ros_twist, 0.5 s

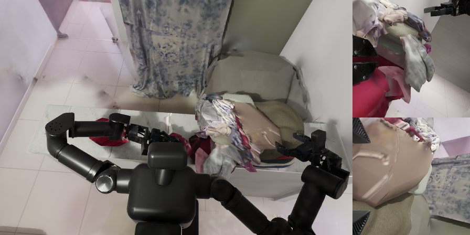R 265 -551 300, 70 40 -59, 49 -87 -1, 103. L 244 -51 185, -3 -94 -34, -49 31 -82, 9. Camera -179 -43 1240, 48 1 -88, 7 -100 2

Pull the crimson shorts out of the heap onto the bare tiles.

right_twist: {linear: {x: 0.000, y: 0.000, z: 0.000}, angular: {x: 0.00, y: 0.00, z: 0.00}}
right_gripper: {position: 0.103}
left_twist: {linear: {x: 0.062, y: 0.164, z: -0.001}, angular: {x: 0.22, y: -0.01, z: 0.11}}
left_gripper: {position: 0.000}
